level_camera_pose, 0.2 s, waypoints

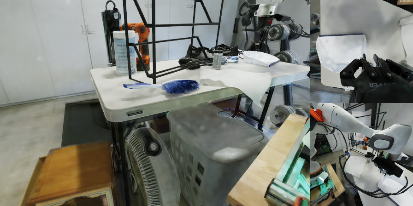R 627 144 1071, -1 100 -1, -77 -1 -63, 35. Camera 253, -1 43 90, 100 1 0
R657536518499600499423499437035

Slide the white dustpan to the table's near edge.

R658552519500600500422500437035
